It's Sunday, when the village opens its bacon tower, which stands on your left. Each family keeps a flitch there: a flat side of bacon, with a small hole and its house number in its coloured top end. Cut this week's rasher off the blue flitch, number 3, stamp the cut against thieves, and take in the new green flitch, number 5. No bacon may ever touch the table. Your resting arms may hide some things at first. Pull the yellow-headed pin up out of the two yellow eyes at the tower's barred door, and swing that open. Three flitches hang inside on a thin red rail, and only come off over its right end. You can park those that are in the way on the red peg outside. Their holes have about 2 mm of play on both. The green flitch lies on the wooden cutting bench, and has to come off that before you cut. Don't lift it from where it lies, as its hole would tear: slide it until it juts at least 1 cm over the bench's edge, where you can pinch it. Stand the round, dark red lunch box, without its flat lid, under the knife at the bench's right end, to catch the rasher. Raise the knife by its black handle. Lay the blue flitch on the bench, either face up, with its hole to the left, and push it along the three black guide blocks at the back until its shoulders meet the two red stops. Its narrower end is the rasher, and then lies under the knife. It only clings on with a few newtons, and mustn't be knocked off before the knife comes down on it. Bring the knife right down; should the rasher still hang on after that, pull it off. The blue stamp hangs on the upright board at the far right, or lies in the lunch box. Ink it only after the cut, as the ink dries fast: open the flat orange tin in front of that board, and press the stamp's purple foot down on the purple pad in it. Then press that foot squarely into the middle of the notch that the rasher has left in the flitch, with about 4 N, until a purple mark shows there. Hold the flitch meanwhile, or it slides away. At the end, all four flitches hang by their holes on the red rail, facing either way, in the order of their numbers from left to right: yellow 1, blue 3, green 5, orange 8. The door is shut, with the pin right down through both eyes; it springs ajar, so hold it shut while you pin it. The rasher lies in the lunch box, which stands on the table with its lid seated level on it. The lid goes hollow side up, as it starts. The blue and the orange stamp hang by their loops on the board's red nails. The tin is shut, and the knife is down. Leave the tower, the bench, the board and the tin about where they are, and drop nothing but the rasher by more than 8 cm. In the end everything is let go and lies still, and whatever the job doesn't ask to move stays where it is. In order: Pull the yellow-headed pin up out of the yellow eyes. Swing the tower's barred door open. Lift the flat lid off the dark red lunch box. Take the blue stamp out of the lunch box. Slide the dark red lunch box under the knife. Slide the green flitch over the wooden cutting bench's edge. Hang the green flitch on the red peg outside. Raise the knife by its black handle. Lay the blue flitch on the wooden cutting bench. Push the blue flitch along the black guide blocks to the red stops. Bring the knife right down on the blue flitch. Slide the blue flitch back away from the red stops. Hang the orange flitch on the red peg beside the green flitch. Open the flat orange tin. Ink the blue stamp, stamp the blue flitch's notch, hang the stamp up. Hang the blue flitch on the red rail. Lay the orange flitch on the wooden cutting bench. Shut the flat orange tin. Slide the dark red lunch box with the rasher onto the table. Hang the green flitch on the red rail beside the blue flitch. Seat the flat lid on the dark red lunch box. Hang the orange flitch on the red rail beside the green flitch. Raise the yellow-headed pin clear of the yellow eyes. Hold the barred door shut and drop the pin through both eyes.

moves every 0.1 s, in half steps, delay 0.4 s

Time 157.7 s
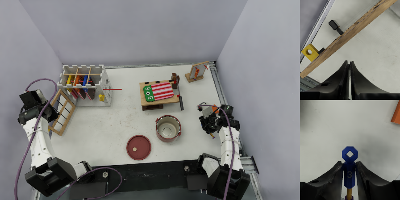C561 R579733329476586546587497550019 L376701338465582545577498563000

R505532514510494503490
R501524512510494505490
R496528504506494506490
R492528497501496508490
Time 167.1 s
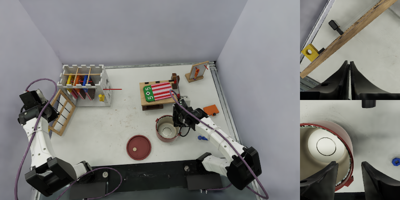C561 R539728333497588546600504500037 L376701338465582546577498563000

R505524492494498498477
R505522492
R505522492
R505522492
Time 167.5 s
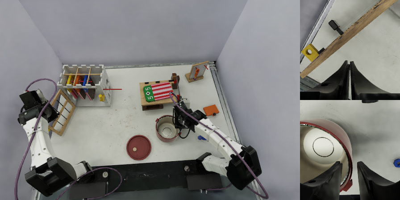C561 R539730332497589546600503500002 L376701338465582546577498563000

R510522497494494498498
R516520499494488498498
R530520504494488498498
R545518511494492496498
R559518516496496494498
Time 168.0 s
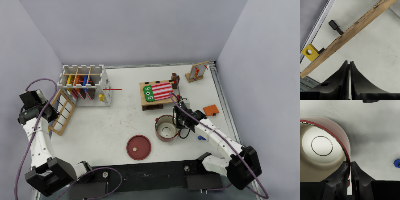C561 R539730332496589546600504501003 L376701338465582546577498563000

R569516516497496490498
R500500500500500500498
R500500500500500500498
R479500489
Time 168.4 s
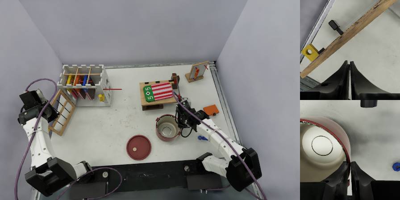C561 R541730334491589545600508503002 L376701338465582546577498563000

R477500488
R485502491
R494502494496504502498
R494502494496504504498
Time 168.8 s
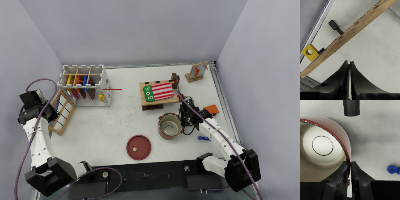C561 R543730335493588546600506504002 L376701338465582546577498563000

R494502494496504504498
R498502496
R506500500498502502498
R510500503
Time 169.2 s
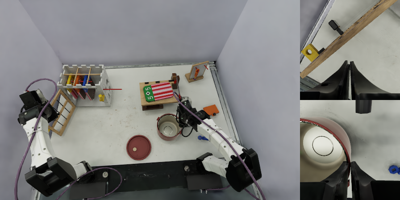C561 R542730335492588547600506505002 L376701338465582546577498563000

R508500503
R508500503
R506500502
R506500500
R506500500
R504500502
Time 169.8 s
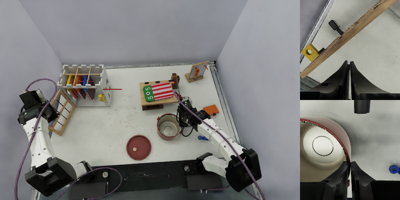C561 R542730335492588546600507504002 L376701338465582546577498563000

R504500500
hold
hold
hold
R508500503500496498498
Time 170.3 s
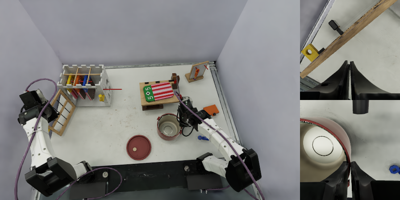C561 R542730335491588546600508504002 L376701338465582546577498563000

R514500503500492498498
R528500506500494498498
R540498509
R546498509
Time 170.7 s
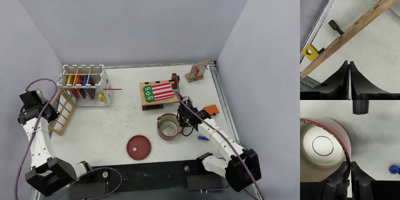C561 R542730335491588546600508505002 L376701338465582546577498563000

R548498509
R546498509502498498498
R546498509
R545496511
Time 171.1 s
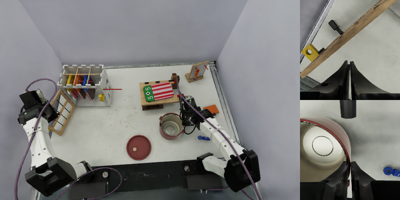C561 R547730337491589545600508505002 L376701338465582546577498563000

R543496515504498500498
R539496521
R534494528504498500498
R528494538504498502498
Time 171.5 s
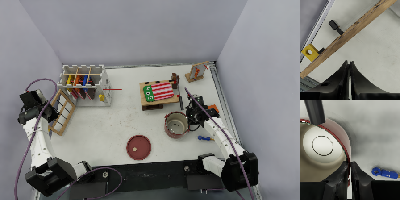C561 R555730338492589546600507504002 L376701338465582546577498563000

R529494550504502498498
R524492560506502496498
R518492565506504496498
R510492567508502497498
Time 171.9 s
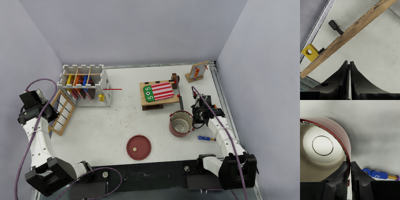C561 R561730340491589545600508503002 L376701338465582546577498563000

R504492570508502499498
R499492572508502499498
R495492574508502499498
R493492574510502499498
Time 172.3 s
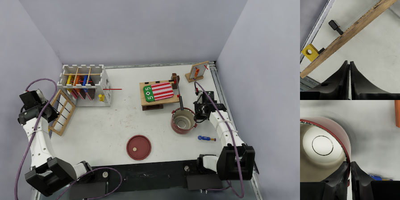C561 R564730346492590543600508501002 L376701338465582546577498563000

R489492571510502501498
R500500500500500500498
R500500500
R501500484
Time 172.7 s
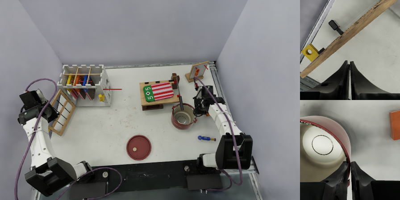C561 R565730353493590543600507501002 L376701338465582546577498563000

R499500486
R499500488
R499500488
R499500490
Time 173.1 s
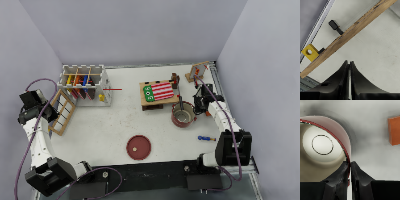C561 R565730355493590544600507501002 L376701338465582546577498563000

R500500496
R500500502
hold
hold
hold
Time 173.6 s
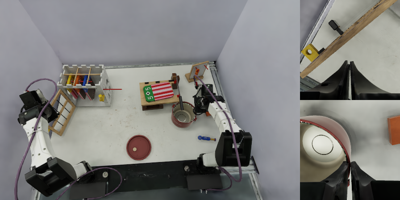C561 R565730354493590544600507501002 L376701338465582546577498563000

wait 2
R499500508500500500498
R499500514
R496498524
R496498536
R493498546
R491498552
R488498555506502500498
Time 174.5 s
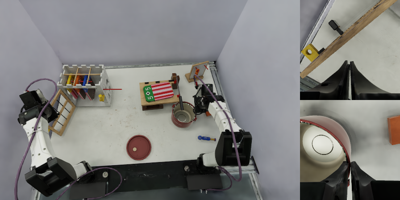C561 R565730355493590543600507501002 L376701338465582546577498563000

R488498557508502501498
R488498559508502501498
R486496559508502501498
R484496561510502501498
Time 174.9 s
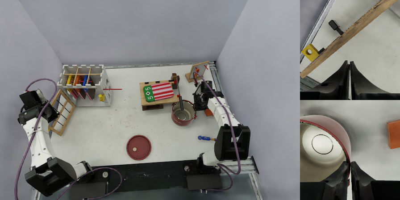C561 R565730359493591540600507501002 L376701338465582546577498563000

R482496563510502501498
R480496563510502501498
R478496565510502503498
R476496563510502503498
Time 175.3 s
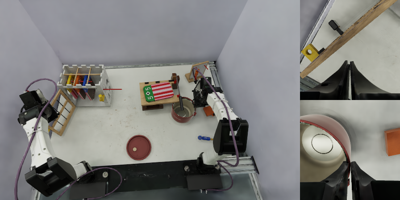C561 R566730364494592539600506501002 L376701338465582546577498563000

R476494563510502503498
R474494562510502503498
R500500500500500500498
R500500500
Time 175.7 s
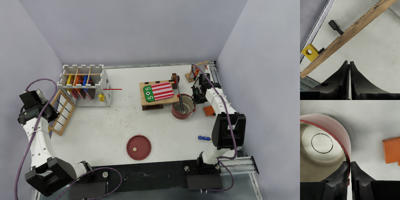C561 R565731370494592539600506501002 L376701338465582546577498563000

R503500488
R499500488
R499500488
R499500492
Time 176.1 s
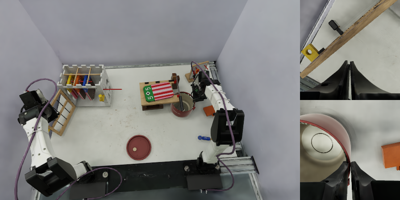C561 R565731372495592539600506501002 L376701338465582546577498563000

R500500496
R500500500
hold
hold
hold
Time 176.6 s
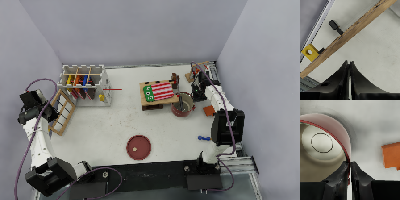C561 R565731372495592539600506501002 L376701338465582546577498563000

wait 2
R498500504
R498500506
R495500516
R490500523
R488498533
R485498541
R483498547
R483498549
R481498549
R477496551
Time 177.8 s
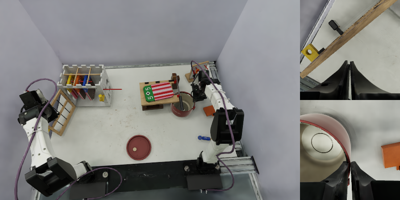C561 R565730373495593537600506501002 L376701338465582546577498563000

R475496552
R471496552506502500498
R471496552506502500498
R471496550506504500498
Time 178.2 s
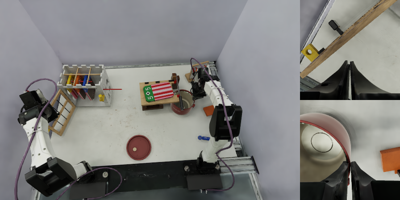C561 R565730377495593536600505501002 L376701338465582546577498563000

R473496540506504502498
R473496540506504502498
R475496539506502502498
R475496543508502503498
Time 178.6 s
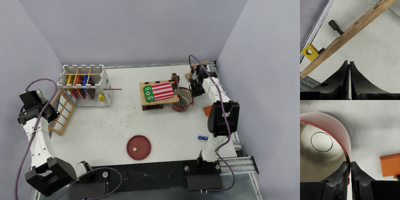C561 R564731382495593536600505501002 L376701338465582546577498563000

R475498539508502503498
R476498537508502503498
R475496541510502503498
R475498543510502503498
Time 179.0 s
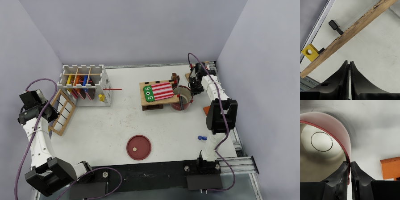C561 R564731385495593535600505501002 L376701338465582546577498563000

R475498539510502503498
R476498537510502503498
R476498533510502503498
R476498531510502503498
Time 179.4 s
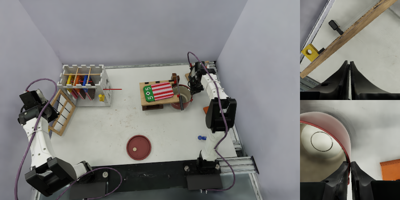C561 R563731387495593535600505501002 L376701338465582546577498563000

R476498531510502503498
R476498531510502503498
R478498529510502503498
R482498525508502503498
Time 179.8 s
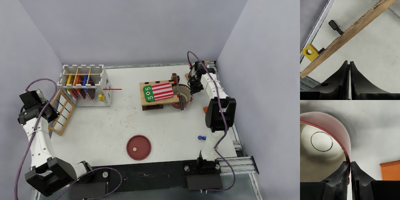C561 R563731387495593535600505501002 L376701338465582546577498563000

R491498519506502500498
R495498514
R500498506
hold
hold
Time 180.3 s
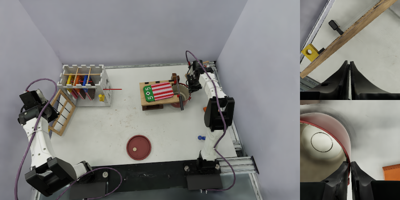C561 R560731390495593538600505500002 L376701338465582546577498563000

hold
R502498500502500500532 L521500509513494491514
R502498500502500500532 L541498517523486481506
R503492486494500500526 L569502516532484476507
R504490462484498499500 L589498514536484472500
R505486454480498499500 L581496511534486476500
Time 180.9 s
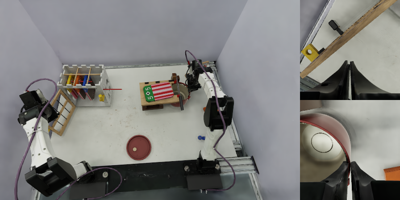C561 R560731392495592539600505500007 L376701338465582546577498564001

R503464456482498499500 L579494513536484476500
R502446462484498499500 L579498515536482474500
R502444466486500499500 L573502515532484476500
R492434467488502497500 L575502513532484476505
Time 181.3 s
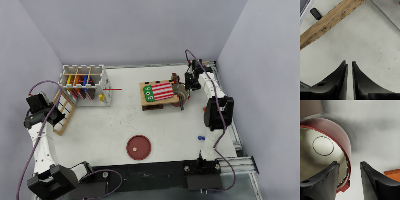C561 R560730392495592540600505500033 L387702338471579553572482567006

R482432463486502497500 L575500513531484478505
R482444463486502497500 L563504510527486482500
R472444468490502495500 L552500509525484484500
R466450470492502495500 L539496513525480486500
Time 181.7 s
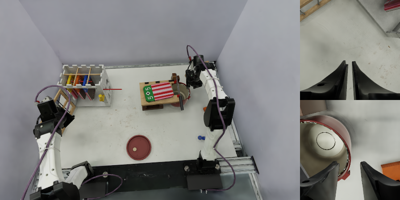C561 R560720393495591541600506499033 L400702338476574563566465566008

R461448475494502494500 L539500513525480486500
R451448485500500494500 L543500513525482486500
R448454491502502494500 L539498513525480486500
R448462495505502492500 L539496513525480486500
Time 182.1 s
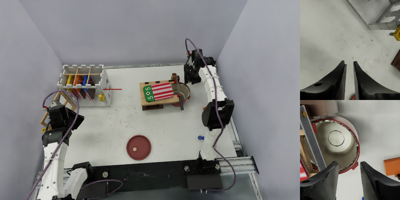C561 R553710393494590543600507499033 L411703338481569570561452563011

R442474498506502492500 L539496515527480484506
R438482500508502493500 L539496515527480484506
R442486500508502493500 L533494514527480484505
R439490510514502495510 L533492514525480486500
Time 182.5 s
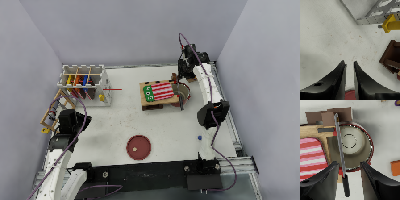C561 R542701397492586550600508502033 L421704338485563576555442560011

R439492520518502497510 L533492514525482486500
R438496526520502497507 L535494514525482486500
R436514526520502497515 L533496512523482485500
R436534524516502497515 L531494512523482485500
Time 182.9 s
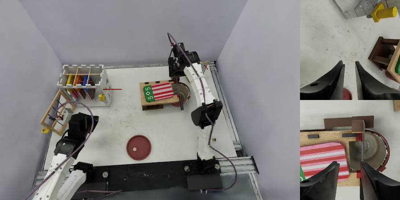C561 R529699398491583555600507505036 L430704339487557581549432555017

R438544522514502497511 L527494512523484485500
R456546501506500494500 L529494512523482485505
R471552484499500490500 L531496512523482485505
R492556473491500487500 L525492512521484485500
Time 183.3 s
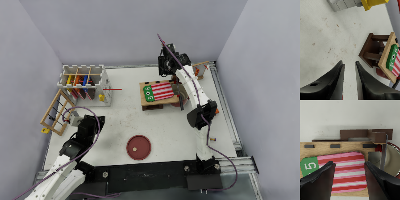C561 R516700401489577563599508508057 L438705338490551586544425549017

R507532478493502490500 L529490516525480482500
R515508491499502492500 L537488516527478478500
R520498495500504494500 L559486514534480472500
R522498495499504492500 L567486512536478466500
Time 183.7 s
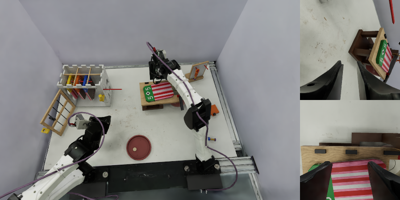C561 R507710400488578562599507511057 L446704338493543590538418543022

R522500493499504492500 L567484512536476464507
R522498493499504492500 L567480510538476462507
R521500491499502492500 L539476511532478470505
R519500491496502494500 L540478507532478470500
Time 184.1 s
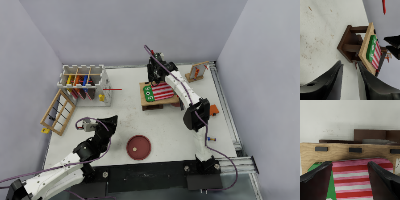C561 R506711399488578562599507512057 L457705338495535594529411535022

R515498491 L544476505532480468500
R510492493 L560492502530482472500
R504490496 L568498496528486474500
R500488500 L558488500528484474505
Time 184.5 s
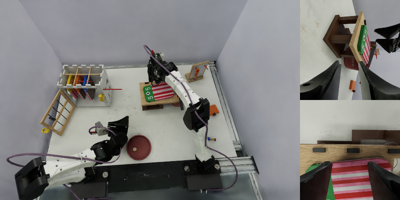C561 R507712399490578562599504510057 L468705339495524597517405525028

R500486500 L556478502528484472505
R500486502 L552470503526484472505
R498486504 L548468503526484474500
R498486504 L544466501524486473500
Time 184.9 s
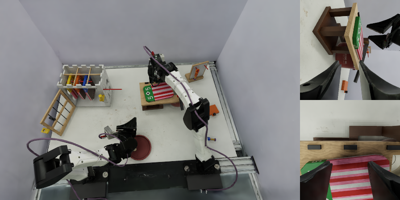C561 R508713398492580560599503510057 L480711337495515599511402516030

R498486504 L538468500521486477500
R498488502 L524470500517488481500
R498492502 L514480501511490489500
R500492502 L506490500504492496500
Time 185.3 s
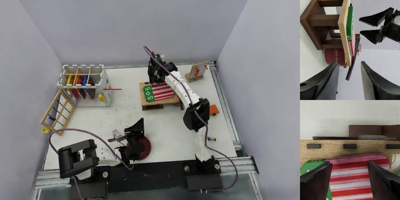C561 R509712398492580560599503510057 L490711337493505600500400505034

R500494500 L506502500
L508512499500496506500
L510522499499498508500
L510524499497498510500
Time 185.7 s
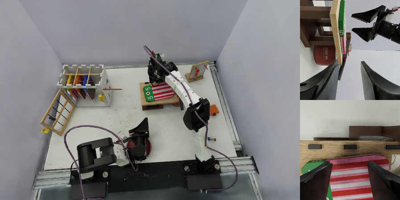C561 R508711398492579561599503510057 L493708337490500599492400499034

R498508500 L512520499497498510500
R500510500 L510512499497498508500
R500510500 L508514499497498508500
R498510500 L504516500497498510500
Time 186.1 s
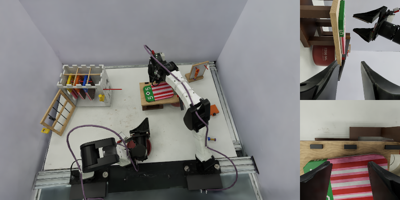C561 R508710398491578562599503510057 L494710337489499599494400499034

R498508500 L504516500497498510500
R500508500 L504514500497498508500
R500508500 L504514500497498508500
R500508500 L502512500497498508500
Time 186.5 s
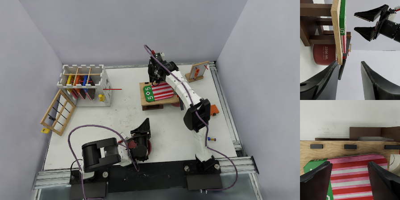C561 R508710398491578562599503510057 L495710337490499599493400499034

R500508500 L502510498
R500508500 L500504500
R500508500
R498506502
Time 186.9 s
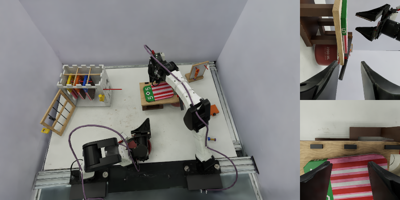C561 R508710398491578562599503510057 L496711337489500599496400499034

R498504502
hold
hold
hold
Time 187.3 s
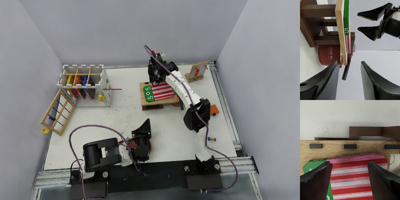C561 R509710398491579561599503510057 L496712337489500599498400500034

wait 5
R495506512504500502500
R493512522
R494526528
R496544532
R500550528
R503548522
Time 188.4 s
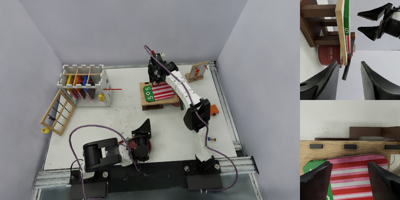C561 R508710399491578562599504510057 L496712337489500599498400500034

R506536504502502500500
R505532490
R508520466
R509492448
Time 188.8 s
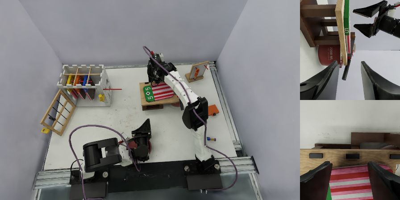C561 R507716403490577562599504510057 L496712337489500599498400500034

R515492429
R515496417496504498500
R511500417494504498500
R507504416492504497500
